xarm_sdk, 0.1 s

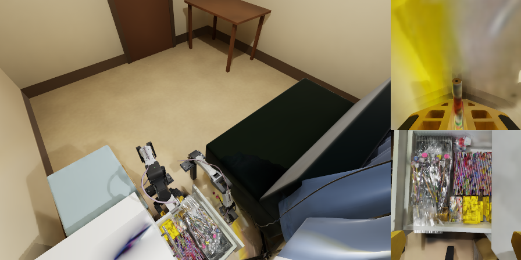R 281 -200 627, 48 1 -88, 2 -100 0, 94. L 406 185 14, -7 16 -98, -29 -95 -13, 6. Camera 586 -286 1636, -49 39 -78, 63 78 0
right.set_servo_cartesian([281.3, -199.6, 627.4, -179.9, -28.9, 0.9])
right.set_gripper_position(850)
left.set_servo_cartesian([405.9, 185.1, 13.9, -172.4, 6.5, -16.3])
left.set_gripper_position(52)

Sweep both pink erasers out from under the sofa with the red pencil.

right.set_servo_cartesian([281.4, -199.5, 627.6, -179.8, -29.0, 0.9])
left.set_servo_cartesian([408.8, 176.2, 27.8, -169.3, 6.3, -13.7])
left.set_gripper_position(0)
